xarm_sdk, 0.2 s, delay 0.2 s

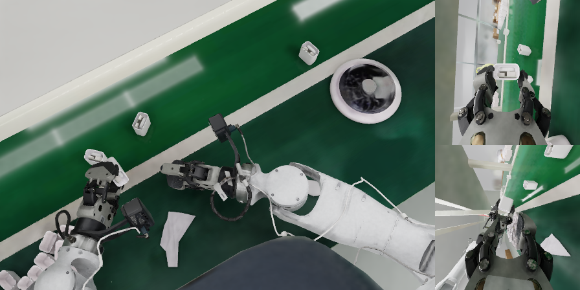R 437 -59 142, 68 71 -17, -4 -19 -98, 35. L 493 43 132, 70 -67 -24, -39 -8 -92, 46. Camera 176 -19 1035, 27 -16 -95, -51 -86 0
right.set_servo_cartesian([437.4, -58.5, 142.3, -99.8, -5.6, -42.8])
right.set_gripper_position(248)
left.set_servo_cartesian([493.4, 43.2, 131.6, -104.6, -18.2, -129.0])
left.set_gripper_position(323)

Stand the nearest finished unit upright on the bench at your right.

right.set_servo_cartesian([442.6, -86.5, 142.7, -101.0, -23.0, -39.8])
right.set_gripper_position(244)
left.set_servo_cartesian([508.7, 64.2, 115.9, -111.1, -27.7, -120.5])
left.set_gripper_position(216)
